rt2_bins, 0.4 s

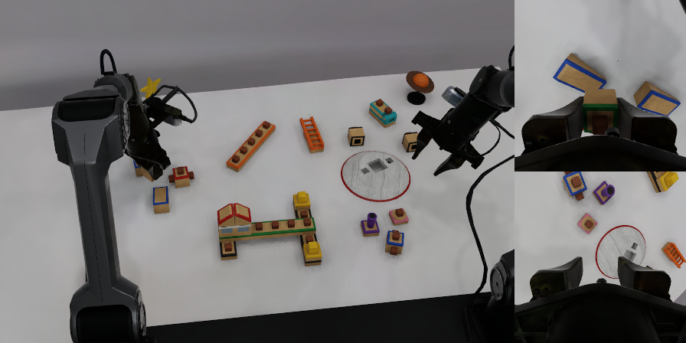R 328 -269 151, 18 27 -95, 62 72 32, 44. L 437 267 80, 8 -13 -99, 76 64 -2, 31. Camera -489 151 1047, 68 -7 -73, -11 -99 0

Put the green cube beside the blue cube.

0 128 127 128 128 128 128 142 126 90 134 129 131 135 255
